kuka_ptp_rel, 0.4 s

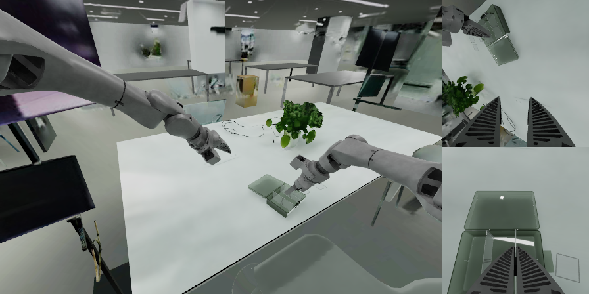R joints 12 -48 -72 -61 41 -44 37, 686 -306 42, 36 27 -89, 62 -78 1, 1. L joints -71 28 142 -96 1 0 -14, 699 12 251, 56 -40 -72, -13 82 -56, 56. Base. Camera 45 24 671, 87 -1 -50, -1 -100 0

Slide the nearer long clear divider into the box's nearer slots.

R: PTP_REL {A1 -1.18, A2 -0.85, A3 0.90, A4 -1.04, A5 1.01, A6 0.72, A7 -0.99}
R: GRIP(0.0)
L: GRIP(57.4)
